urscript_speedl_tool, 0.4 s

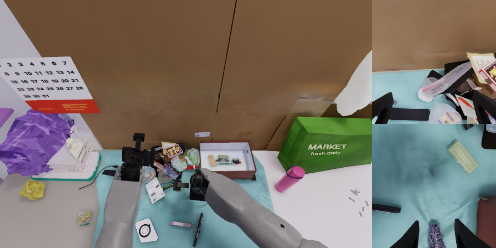R 39 850 290, -10 99 12, 8 -11 99, 39. L -209 722 437, -7 61 79, 99 15 -3, 89. Base. Camera 968, 0 77 63, 100 1 0

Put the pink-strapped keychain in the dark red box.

speedl(in_tool([0.056, -0.105, 0.034, 0.09, 0.05, 0.04]), a=5) # right
rq_move(143) # right
speedl(in_tool([0.000, 0.000, 0.000, 0.00, 0.00, 0.00]), a=5) # left
rq_move(0) # left
set_base([0.000, 0.000, 0.000])
